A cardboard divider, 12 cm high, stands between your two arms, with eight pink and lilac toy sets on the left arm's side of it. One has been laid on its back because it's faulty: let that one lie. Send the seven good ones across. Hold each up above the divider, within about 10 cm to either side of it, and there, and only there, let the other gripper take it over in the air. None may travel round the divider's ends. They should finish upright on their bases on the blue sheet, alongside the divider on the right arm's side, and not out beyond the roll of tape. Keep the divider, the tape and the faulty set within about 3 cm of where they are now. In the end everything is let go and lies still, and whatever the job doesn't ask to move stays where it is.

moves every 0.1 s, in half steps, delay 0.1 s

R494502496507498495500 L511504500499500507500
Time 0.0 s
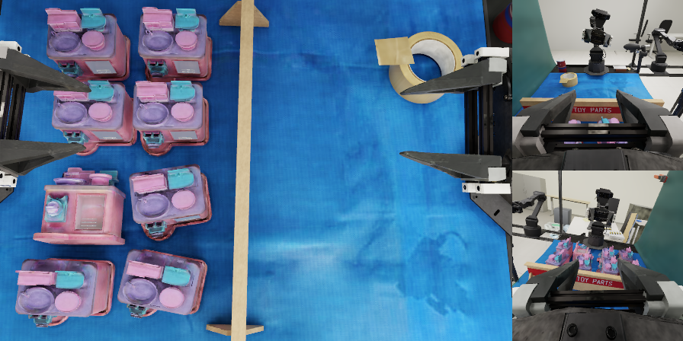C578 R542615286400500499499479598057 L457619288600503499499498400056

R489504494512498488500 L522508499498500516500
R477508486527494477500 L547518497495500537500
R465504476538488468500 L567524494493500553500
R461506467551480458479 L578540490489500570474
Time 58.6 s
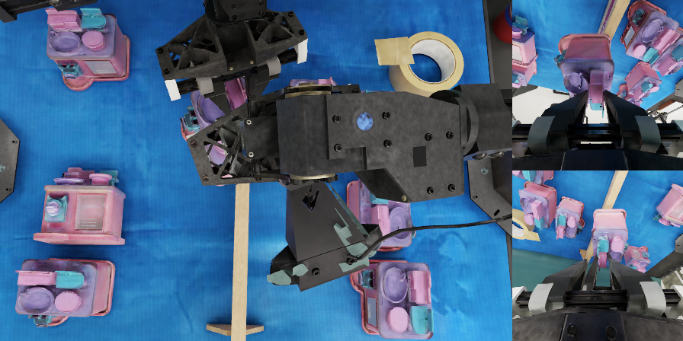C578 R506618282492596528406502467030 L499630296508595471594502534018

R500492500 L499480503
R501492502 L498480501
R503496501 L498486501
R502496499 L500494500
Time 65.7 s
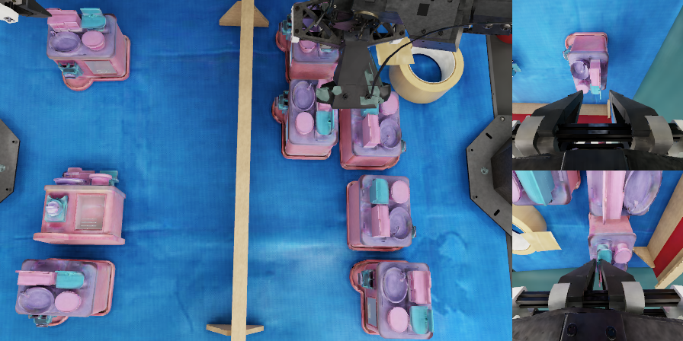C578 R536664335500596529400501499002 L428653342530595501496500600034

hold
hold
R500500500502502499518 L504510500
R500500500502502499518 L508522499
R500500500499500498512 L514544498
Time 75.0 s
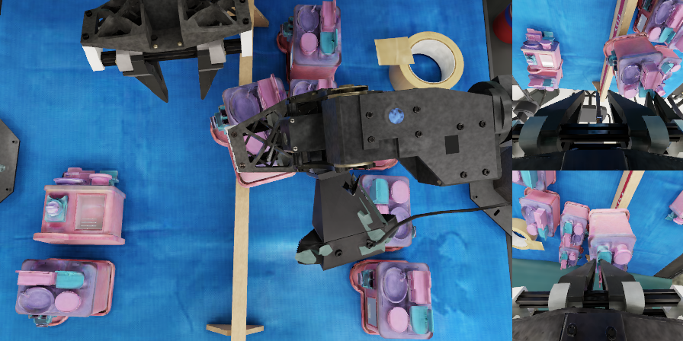C578 R518628282492596528403498477002 L479619291501596470600498495030

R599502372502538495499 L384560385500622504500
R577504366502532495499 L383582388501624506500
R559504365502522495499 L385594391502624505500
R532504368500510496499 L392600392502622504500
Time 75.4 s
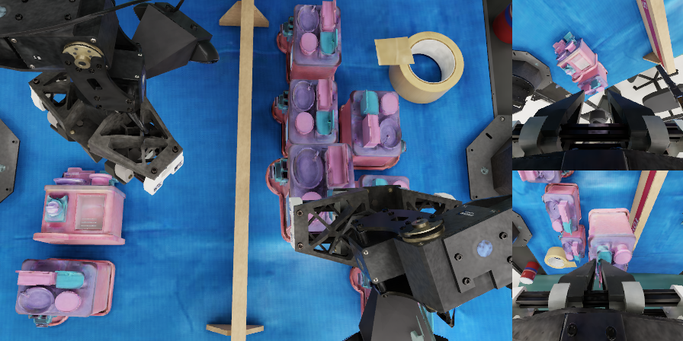C578 R533627256499595530400499499002 L458632269478596481560498420030

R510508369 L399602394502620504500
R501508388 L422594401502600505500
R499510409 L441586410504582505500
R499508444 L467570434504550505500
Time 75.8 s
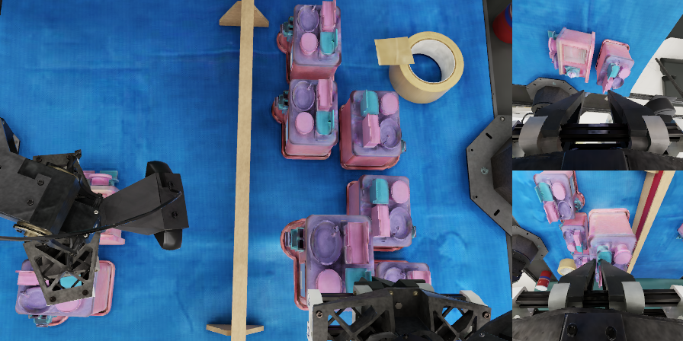C578 R534627240500595530400500500002 L447644253473596495510498401030

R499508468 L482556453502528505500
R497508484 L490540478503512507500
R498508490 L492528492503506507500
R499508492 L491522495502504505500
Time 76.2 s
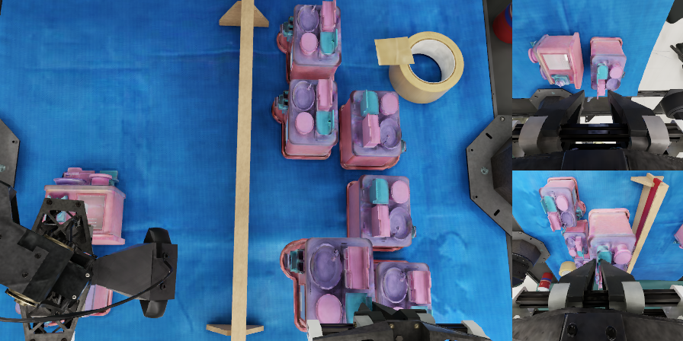C578 R533627236500595530400500500002 L446649247473596498499498400030

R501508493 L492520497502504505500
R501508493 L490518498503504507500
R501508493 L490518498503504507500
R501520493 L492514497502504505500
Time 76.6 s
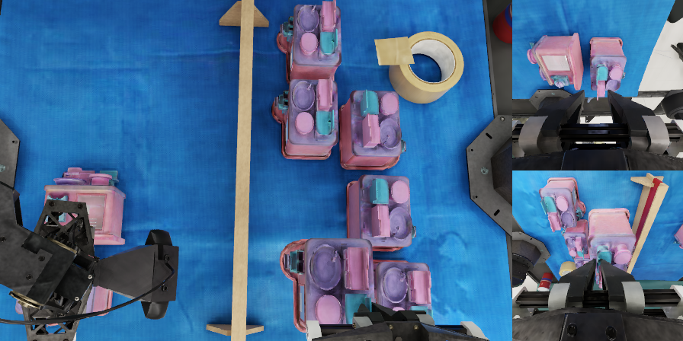C578 R533628236500595530400500500002 L445650247471596499498499400030

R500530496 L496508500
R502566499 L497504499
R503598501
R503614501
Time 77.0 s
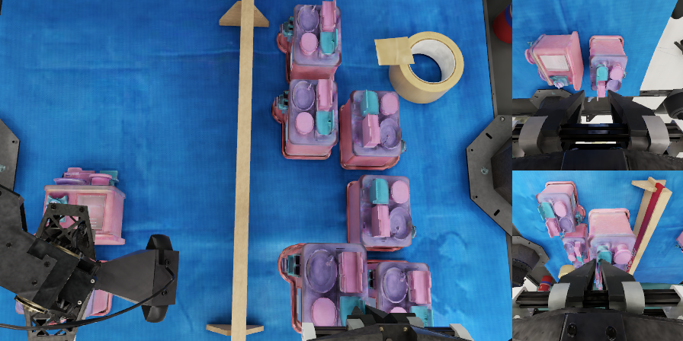C578 R533638235500595530400500500002 L445651247470595500497499400030

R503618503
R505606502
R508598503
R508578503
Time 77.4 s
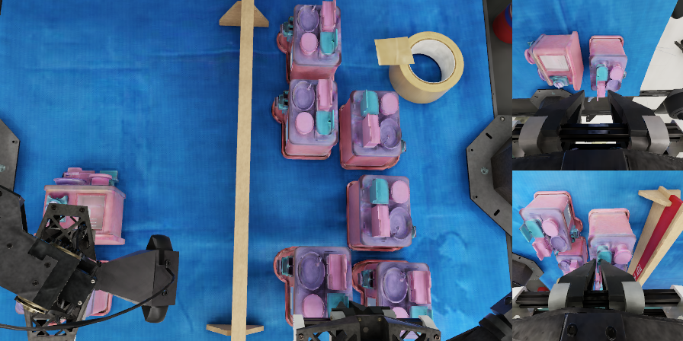C578 R533655235500596529400500500002 L445651247470595500497499400030

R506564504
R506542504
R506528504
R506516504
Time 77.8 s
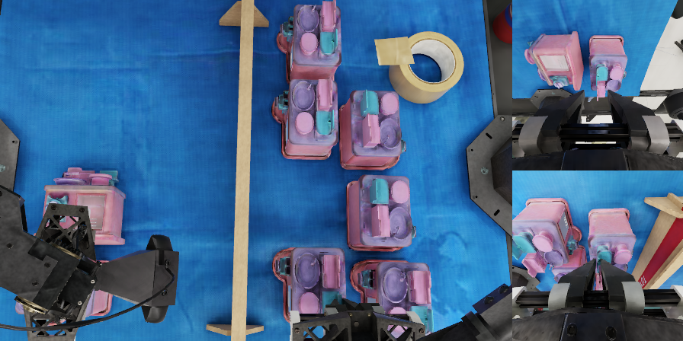C578 R533663235500596529400500500002 L445651247470595500497499400030

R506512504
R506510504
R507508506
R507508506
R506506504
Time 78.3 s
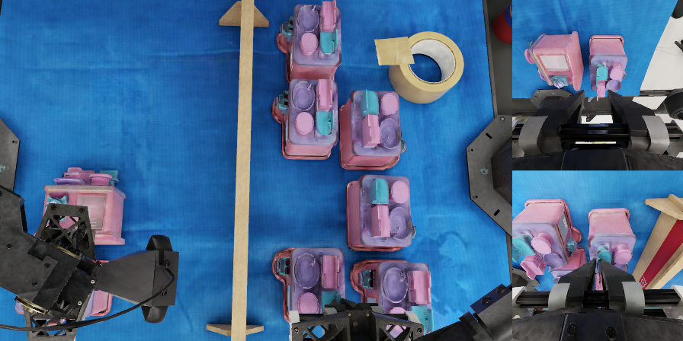C578 R533664235500596529400500500002 L445651247470595500497499400030

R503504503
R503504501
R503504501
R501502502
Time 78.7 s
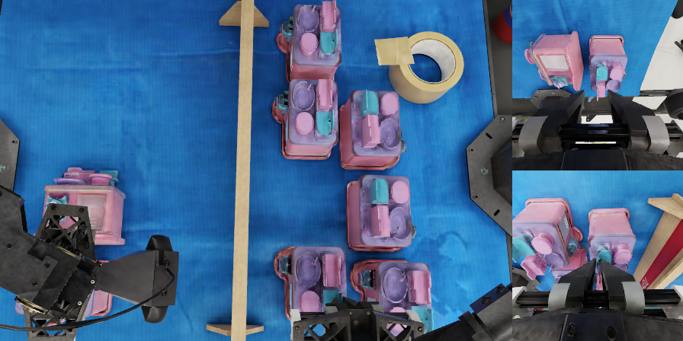C578 R534664236501595530400501500002 L445651247470595500497499400030

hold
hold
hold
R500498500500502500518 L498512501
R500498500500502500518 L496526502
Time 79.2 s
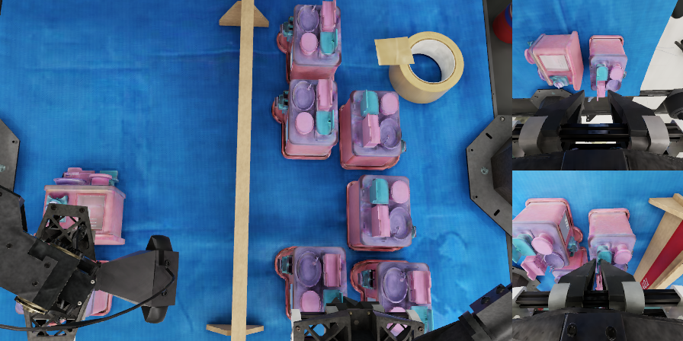C578 R534664236501595530400501500006 L445651247470595500497499400030

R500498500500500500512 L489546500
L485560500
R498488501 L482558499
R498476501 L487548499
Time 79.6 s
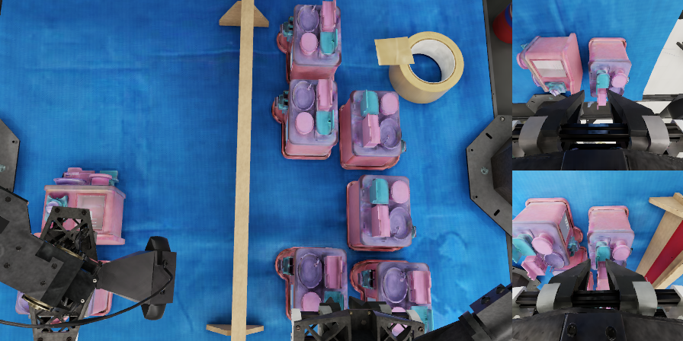C578 R534664236501595530400501500019 L443660247470595500497499400030

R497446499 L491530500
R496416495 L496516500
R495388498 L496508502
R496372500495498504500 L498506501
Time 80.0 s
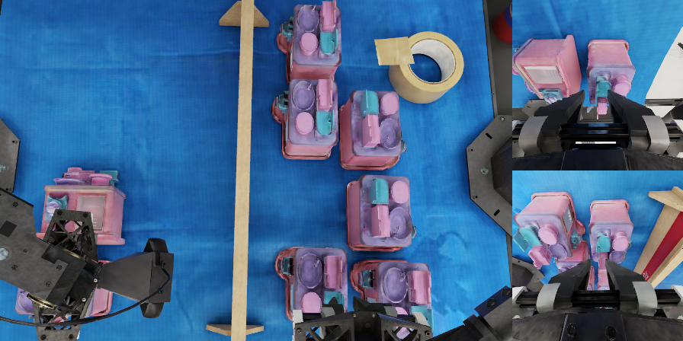C578 R534655236503595532400503501019 L442663247470595500497499400030

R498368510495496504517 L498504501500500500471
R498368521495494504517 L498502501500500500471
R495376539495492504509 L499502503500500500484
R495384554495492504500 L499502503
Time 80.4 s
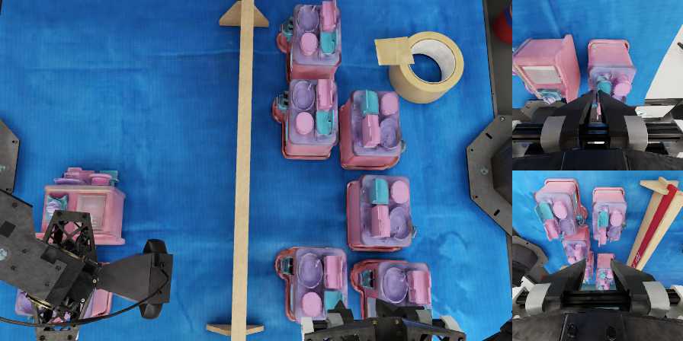C578 R534635238502595532400503496035 L441663246470596500497499400002

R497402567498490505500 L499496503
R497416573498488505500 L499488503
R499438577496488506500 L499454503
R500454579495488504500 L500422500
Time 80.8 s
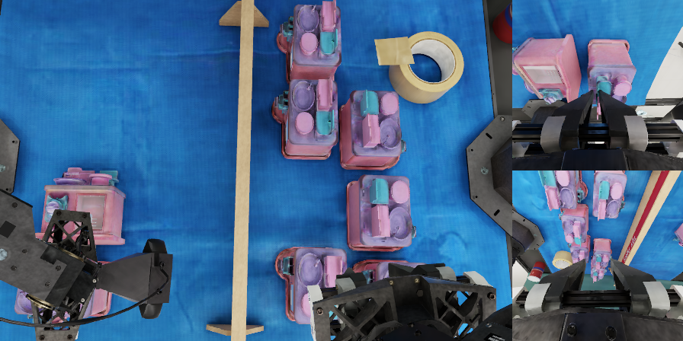C578 R534622249499595531401502488035 L441662247469595501496500400002

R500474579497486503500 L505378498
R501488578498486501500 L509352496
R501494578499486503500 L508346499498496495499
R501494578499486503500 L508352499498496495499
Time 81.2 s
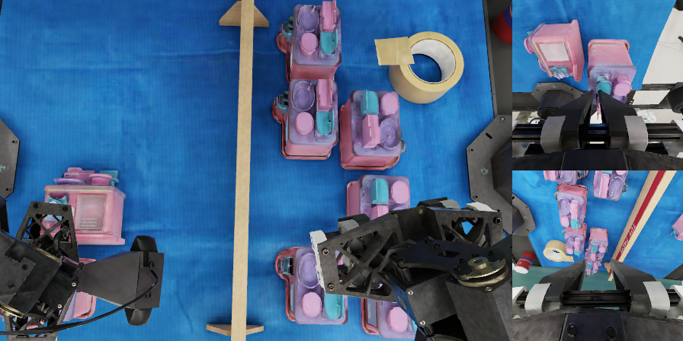C578 R533619264495595530403502478035 L441639247468595502496501400002

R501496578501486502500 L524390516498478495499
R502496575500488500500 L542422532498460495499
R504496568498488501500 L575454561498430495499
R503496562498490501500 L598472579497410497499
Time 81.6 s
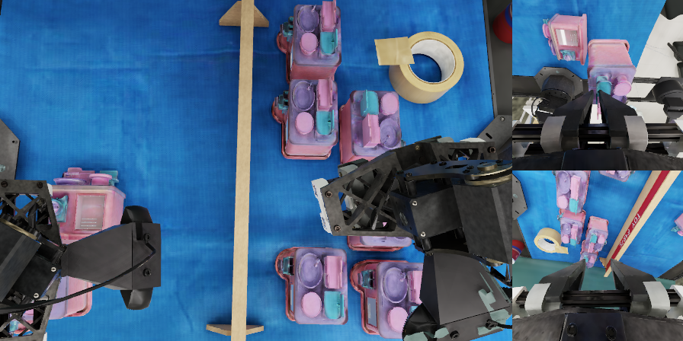C578 R534619276493595529405502470035 L449628254470595493525501403002

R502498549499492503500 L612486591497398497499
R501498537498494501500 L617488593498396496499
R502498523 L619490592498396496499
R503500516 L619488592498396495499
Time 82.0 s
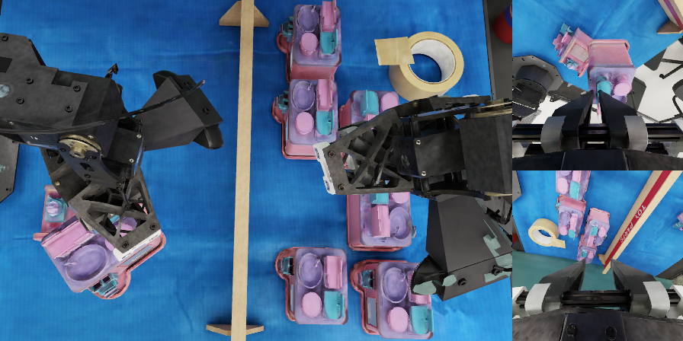C578 R534619281491596528406501467035 L465628268478595479574502432002

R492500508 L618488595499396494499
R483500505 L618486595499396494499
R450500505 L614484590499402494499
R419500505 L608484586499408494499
